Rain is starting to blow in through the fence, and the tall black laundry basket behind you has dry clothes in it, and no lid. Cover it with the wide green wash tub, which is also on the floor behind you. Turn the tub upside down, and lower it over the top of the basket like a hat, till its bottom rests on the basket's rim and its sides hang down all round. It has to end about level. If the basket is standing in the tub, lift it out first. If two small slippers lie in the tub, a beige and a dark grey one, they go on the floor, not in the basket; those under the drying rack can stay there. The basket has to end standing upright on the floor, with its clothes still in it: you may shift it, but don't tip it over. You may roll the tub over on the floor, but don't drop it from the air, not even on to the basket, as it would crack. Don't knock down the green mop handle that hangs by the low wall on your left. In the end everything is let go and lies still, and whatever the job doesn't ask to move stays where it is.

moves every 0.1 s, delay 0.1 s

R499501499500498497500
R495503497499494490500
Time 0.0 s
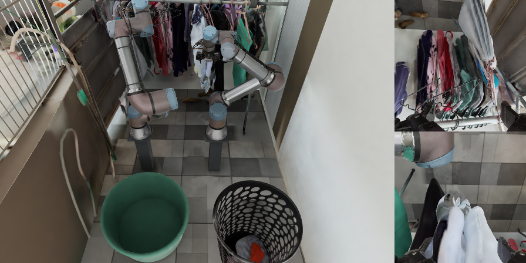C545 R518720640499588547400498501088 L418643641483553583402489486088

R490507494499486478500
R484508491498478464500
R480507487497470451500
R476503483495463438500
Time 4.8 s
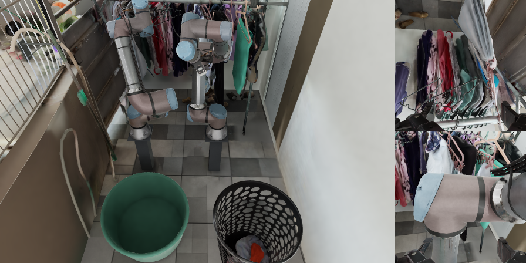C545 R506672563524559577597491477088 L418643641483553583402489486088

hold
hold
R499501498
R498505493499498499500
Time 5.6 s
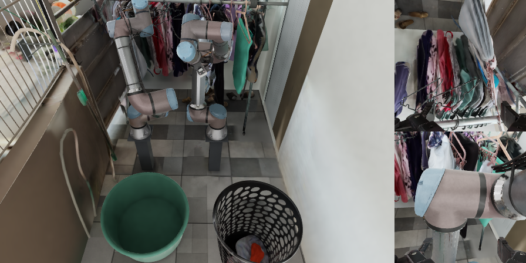C545 R505675559522561576598489481088 L418643641483553583402489486088

R494543439487484492500
R495551428485481490500
R497557419484478489500
R500563411482475488500
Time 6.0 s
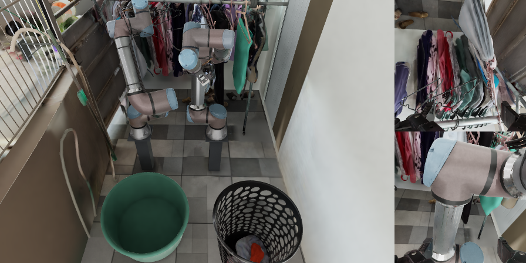C545 R504684546517567572598482494088 L418643641483553583402489486088

R504568405481472488500
R509573400480470487500
R514577396479467487500
R519579394478465486500
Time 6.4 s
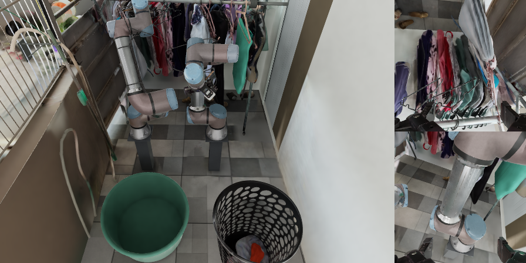C545 R504700524509577563594473519088 L418643641483553583402489486088

R517561419483473490500
R521562418483472490500
R526564418483470490500
R532571411481466489500
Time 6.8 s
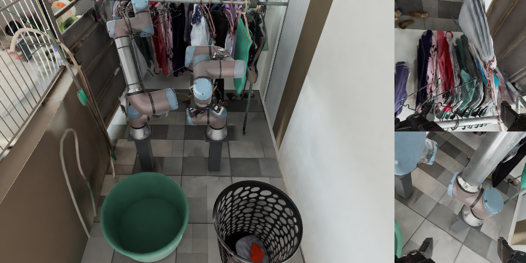C545 R509718500502587549581470550088 L418643641483553583402489486088

R539575407480463488500
R544577407479461489500
R549576410479460489500
R553574415480459490500
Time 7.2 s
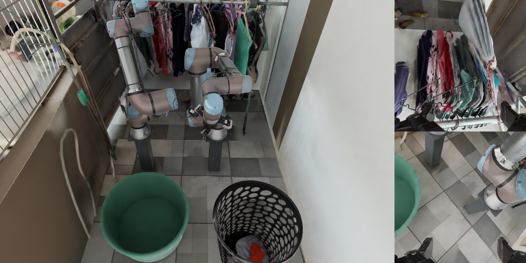C545 R518735477498594534558474577088 L418643641483553583402489486088

R555571422480460491500
R556567429481461492500
R557562436481462493500
R556558444482464494500
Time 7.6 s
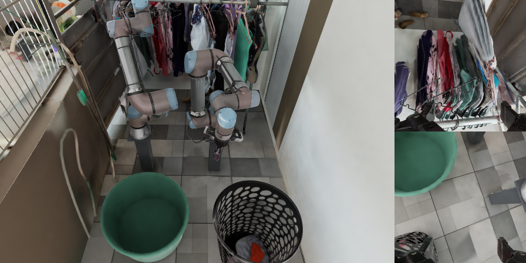C545 R530750460497598518532484593088 L418643641483553583402489486088

R554553451483466495500
R551547458484468496500
R547542465486471496500
R543537471487474497500
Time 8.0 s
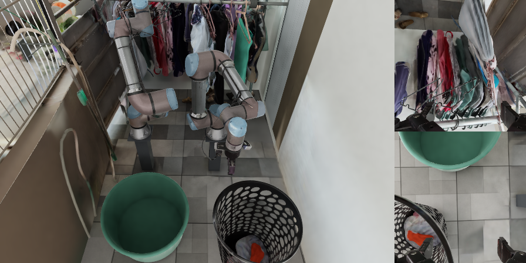C545 R544764446499600501500499600088 L418643641483553583402489486088

R538531477489478498500
R532526482491481498500
R525521487493485499500
R518515491495489499500
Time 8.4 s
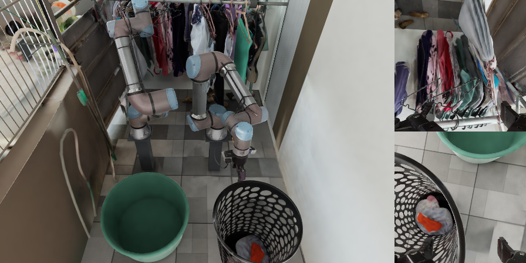C545 R552770441502600493483507598088 L418643641483553583402489486088

R511511495497493500500
R506507497498496500500
R502505499
R501504500
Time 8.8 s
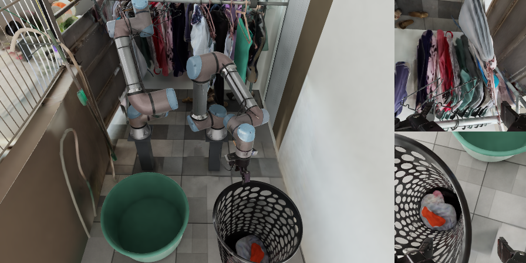C545 R556772439503599489476511596088 L418643641483553583402489486088

R500503500
R500502500
hold
hold
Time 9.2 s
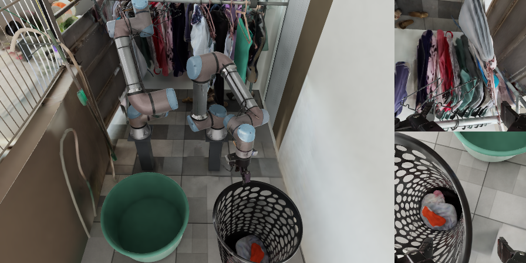C545 R556773439503599489475512596088 L418643641483553583402489486088

hold
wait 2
R500506500500501500474
R500512500500501500474
R500518500500500500474
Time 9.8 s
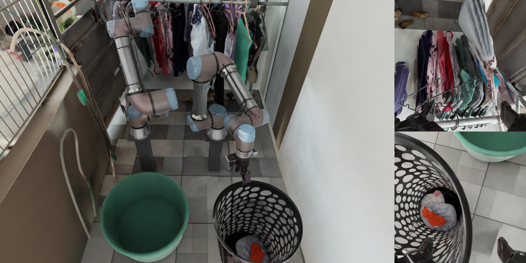C545 R556774439503599489476511596088 L418643641483553583402489486088

R501521499
R501523499500500500482
R501524499
R501524499
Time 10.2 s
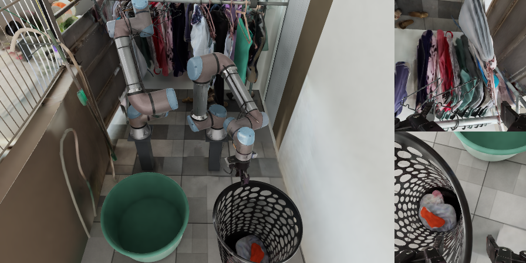C545 R556778439503599489476511596062 L418643641483553583402489486088

R501524499
R501524499
R501524499
R501525499
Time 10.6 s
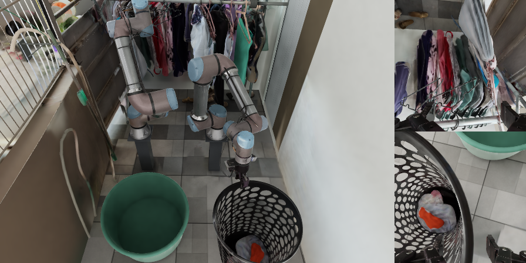C545 R556785439503599489476511596062 L418643641483553583402489486088

R501525499
R501525500
R501525500
R501524500
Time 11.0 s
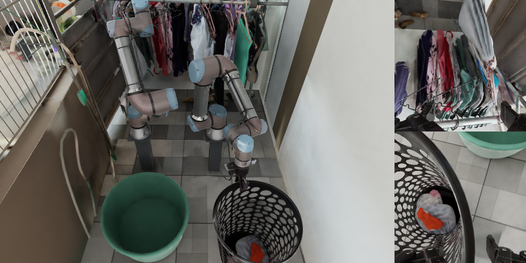C545 R556791439503599489476511596062 L418643641483553583402489486088

R501523499
R501518499
R501512499500500500460
R501507500500500500460
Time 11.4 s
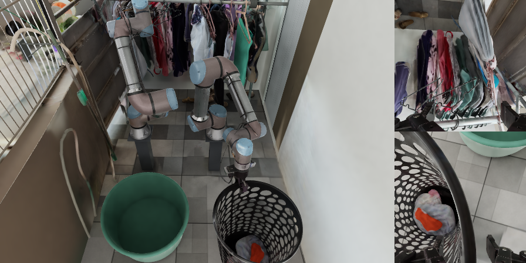C545 R556796439503599489476511596062 L418643641483553583402489486088

R500504500500500500460
hold
R500501500500500500460
R500500500500500500464
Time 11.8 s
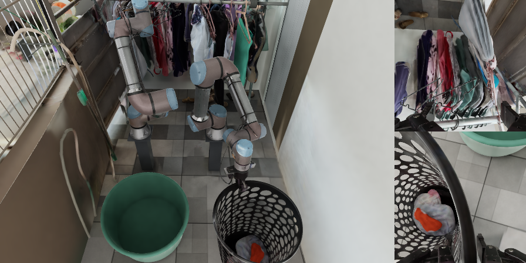C545 R556797439503599489476511596021 L418643641483553583402489486088

R500500500500500500479
R500500500500500500479
R500500500500500500483
R500500500500500500494
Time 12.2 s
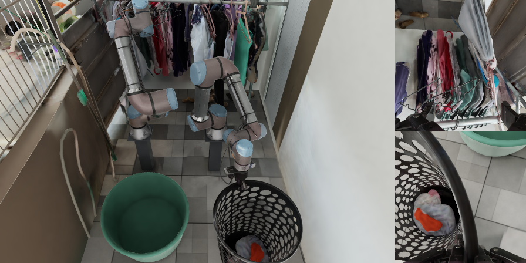C545 R556797439503599489476511596006 L418643641483553583402489486088

R500500500500500500494
R500500500500500500494
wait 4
R500494500
R500488500
R500482500
R500476499
R501473498
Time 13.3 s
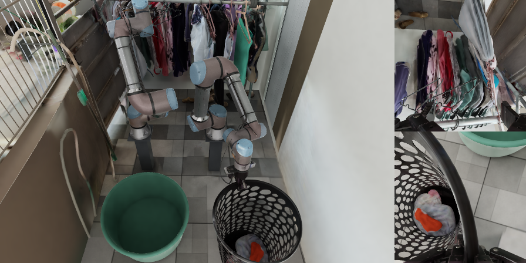C545 R556796439502599490476510597007 L418643641483553583402489486088

R501471498
R501471498
R501474498
R501480498
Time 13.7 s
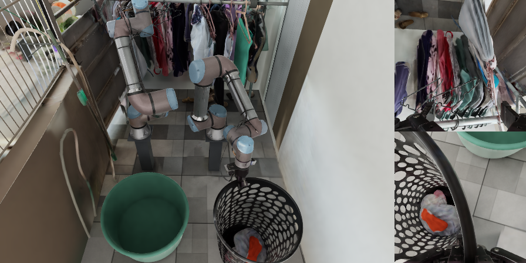C545 R556790439502600490476510597009 L418643641483553583402489486088

R501486497499500499491
R501490497499500499490
R501493497499500499490
R501494497
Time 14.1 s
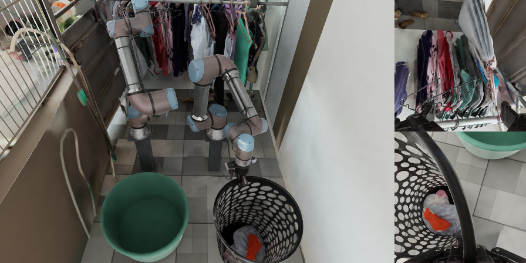C545 R556787439502600491476510597010 L418643641483553583402489486088

R501494497
R501495498
R501496498
R500498499
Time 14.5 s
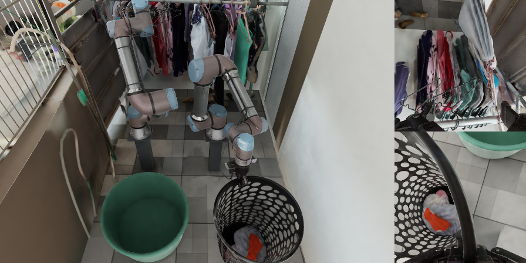C545 R556786439503599490476511597010 L418643641483553583402489486088

hold
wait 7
R494501501
R488501500499500500490
R482501500
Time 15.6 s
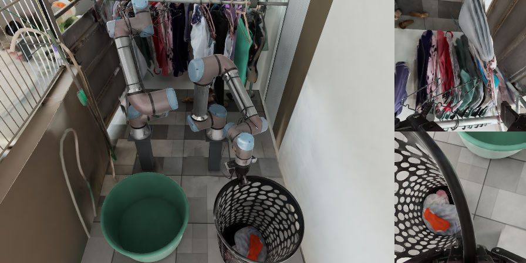C545 R556786439503599489476511596010 L418643641483553583402489486088

R479500499
R477499499
R476499499498500500490
R476499499
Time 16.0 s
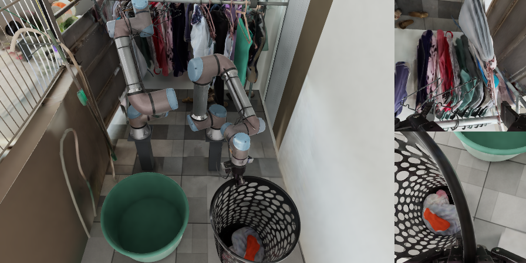C545 R551786439503599489476512596010 L418643641483553583402489486088

R481499499
R481499499
R480500499
R479500499498500500490
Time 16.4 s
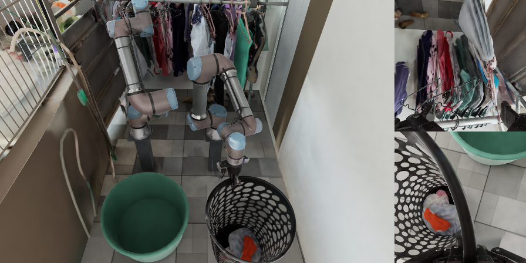C545 R546786438503599487476513596010 L418643641483553583402489486088

R477500499
R476500498
R476500498
R475501498498500499490
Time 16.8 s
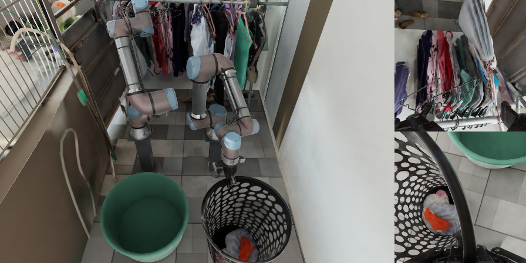C545 R541786438503599486476514596010 L418643641483553583402489486088

R476502499
R476502499
R476503499498500499490
R476503499
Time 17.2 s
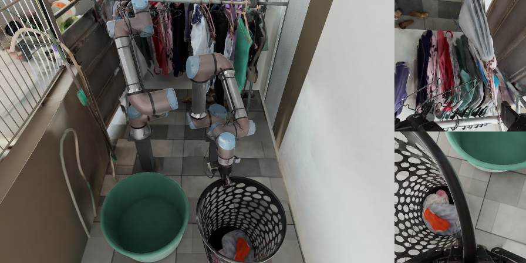C545 R535787438503599485476515596010 L418643641483553583402489486088

R476503499
R476504499498500500490
R477504499
R481504499
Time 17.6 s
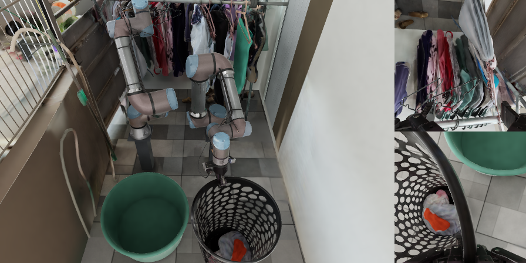C545 R529788438504599483476517596010 L418643641483553583402489486088

R484506499
R486508499
R487509499
R488510499499500500490
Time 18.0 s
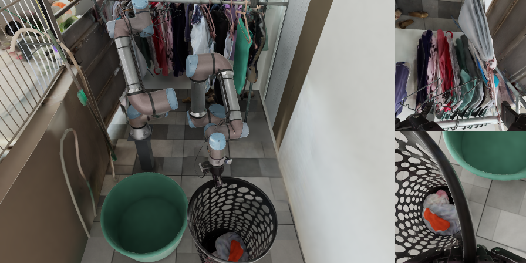C545 R525789437503598483476518595010 L418643641483553583402489486088

R489510499
R490509499
R491509499
R492508500
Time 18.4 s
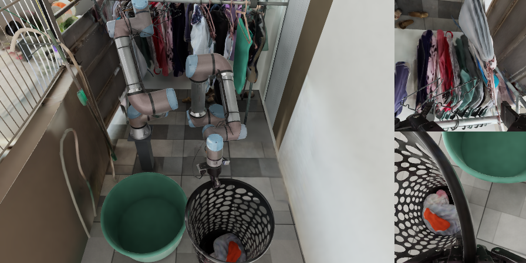C545 R522791437503598482476518595010 L418643641483553583402489486088

R493507500
R494507500
R494506500
R495505500
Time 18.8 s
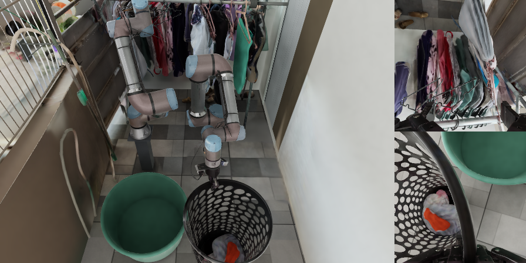C545 R520793437503598482476518595010 L418643641483553583402489486088

R495505499499500499490
R496504499
R496504499
R497504500
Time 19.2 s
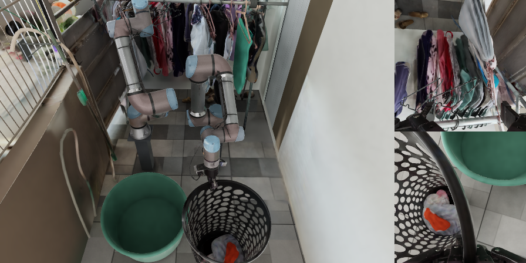C545 R519794437504598481476519595010 L418643641483553583402489486088

R497504500
R497504500
R498503500
R498503500
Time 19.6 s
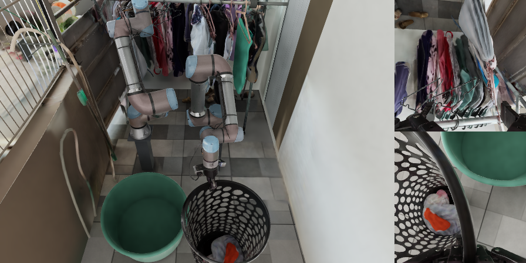C545 R518795437504598481476520595010 L418643641483553583402489486088

R499503500
R500504500
R500504500
R500505500
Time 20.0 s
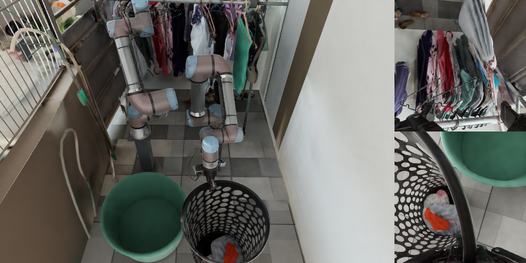C545 R518795437504598481476520595010 L418643641483553583402489486088

R500505500
R500504500
R500503500
hold
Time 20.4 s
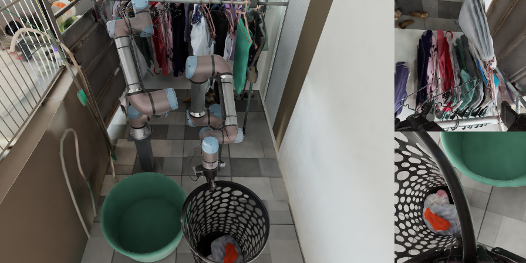C545 R518796437504598481476520595010 L418643641483553583402489486088

hold
hold
hold
R500501500500500500534
R500501500500500500534
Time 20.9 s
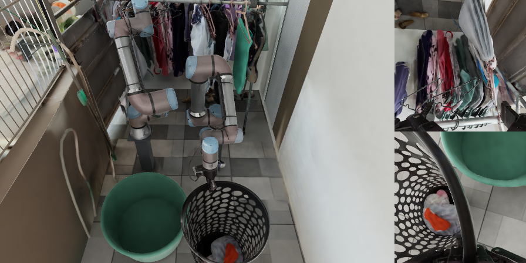C545 R518796437504598481476520595010 L418643641483553583402489486088

R500501500500500500534
R500500500500500500534
R500501501501500500530
R500500501501500500513
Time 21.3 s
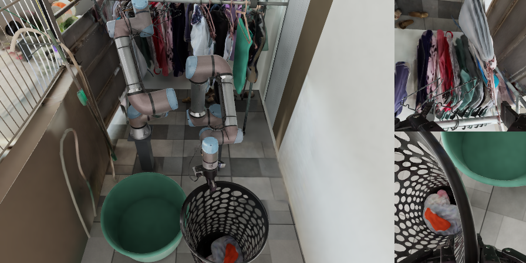C545 R518796437504598480476520595044 L418643641483553583402489486088

hold
hold
hold
hold
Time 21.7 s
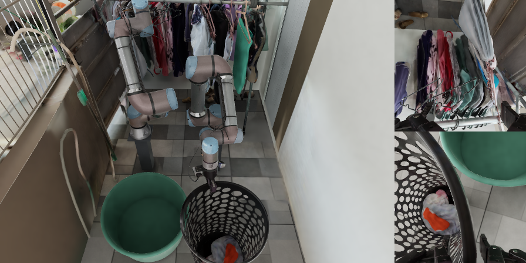C545 R518797437504598481476519595044 L418643641483553583402489486088

hold
hold
hold
R500494501500500500540
R500489502500500500540
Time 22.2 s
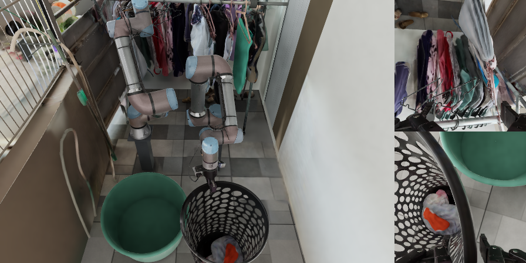C545 R518796437504598481476519595044 L418643641483553583402489486088

R500483504500500500540
R499478504499500500540
R499476505499500500535
R499475505499500500519
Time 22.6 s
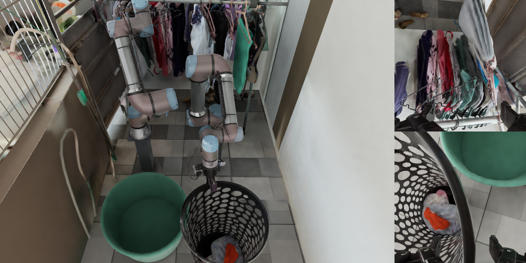C545 R518793438504598481476519595077 L418643641483553583402489486088

R499475505
R499480504
R499480504
R499480504
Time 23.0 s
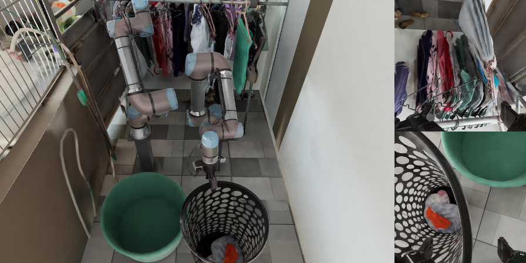C545 R518788439504598481476520595088 L418643641483553583402489486088

R499478504
R499476504
R499475505
R499475505
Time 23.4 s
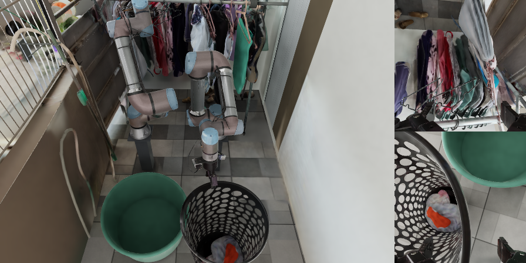C545 R517782440504598481476520595088 L418643641483553583402489486088

R499475505
R499480504
R499486503
R499491502
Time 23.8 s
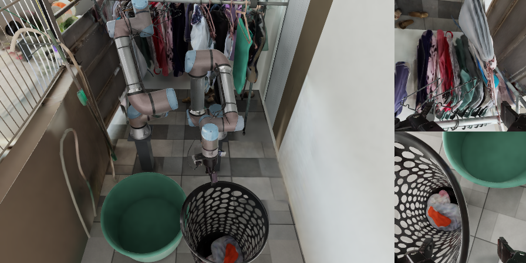C545 R517777441504598481476520595088 L418643641483553583402489486088

R499495501
R500497501
hold
hold
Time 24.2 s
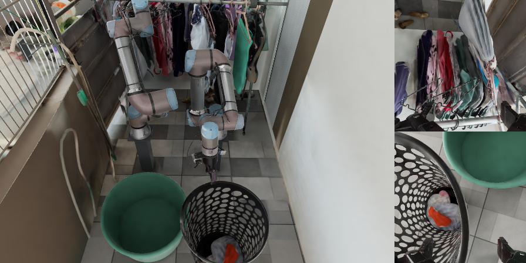C545 R517776441504598481476520595088 L418643641483553583402489486088

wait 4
L502496498
L507484491503502501500
L516465480506504503500
L527443466511507505500
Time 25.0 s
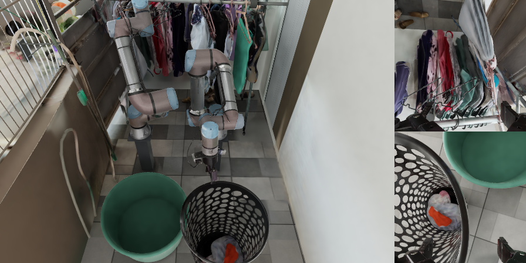C545 R517775441504598480476520595088 L419641640483552584401489487088

L538423449515510507500
L550406432519512509500
L542424442516510507500
L549417427518512508500
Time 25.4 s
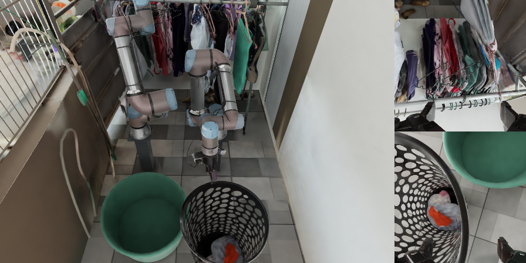C545 R517775441504598480476520595088 L426625630487542590401485492088

L556413410520513510500
L546431425517511508500
L554426406520512510500
L561426388522514512500
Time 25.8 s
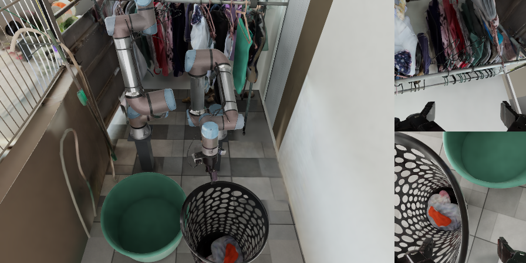C545 R517776441504598481476520595088 L438605611493527596402479499088

L550442408518511510500
L556443390521512512500
L560448377523513513500
L548461400518510511500
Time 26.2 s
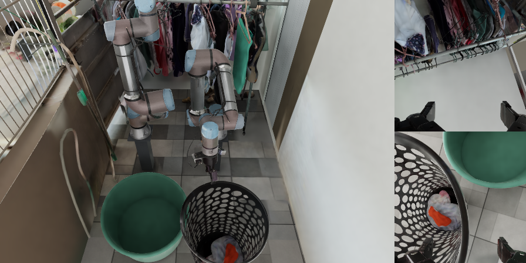C545 R517776441504598481476520595088 L451589586501510599405470504088

L551466386520511512500
L552474380521511513500
L540482404517509510500
L541487398518509511500
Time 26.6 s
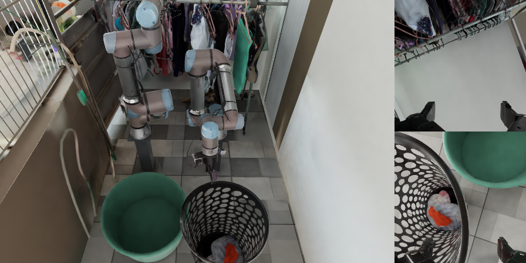C545 R517776441504598481476520595088 L465579555512491599410458507088

L539493400517509510500
L538498401517509510500
L533502411515508509500
L525503433511506507500
